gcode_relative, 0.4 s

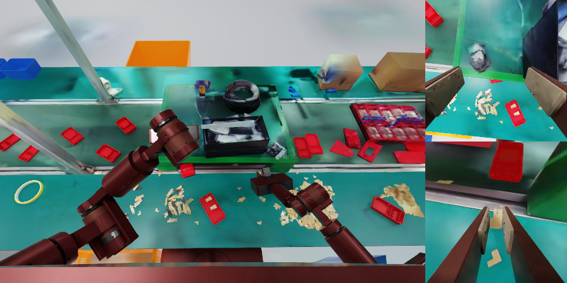R 407 -219 25, 68 13 -72, 19 -98 0, 14. L 447 115 238, 41 4 -91, 11 -99 0, 74. Base. Head 0 57. Camera 82 1 798, 54 -1 -84, 0 -100 0

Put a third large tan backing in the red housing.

T1 G91 G1 X-47.3 Y52.5 Z29.5 A-0.1 B-0.2 C5.9 S0.0
T2 G91 G1 X-75.6 Y-26.4 Z-37.3 A-1.6 B6.7 C10.7 S74.0
